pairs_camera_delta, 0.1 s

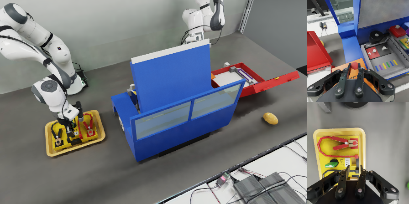R -450 172 1178, 1 70 72, 37 66 -65, 37. L 288 -200 1339, 12 97 20, -99 14 -9, 25. Camera 1077, 0 -70 -71

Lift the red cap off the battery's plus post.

R: position x=+0 y=+0 z=+0 grip=+1 | L: position x=+2 y=+10 z=+22 rotation rx=-0.8 ry=-1.2 rz=+1.2 grip=-25
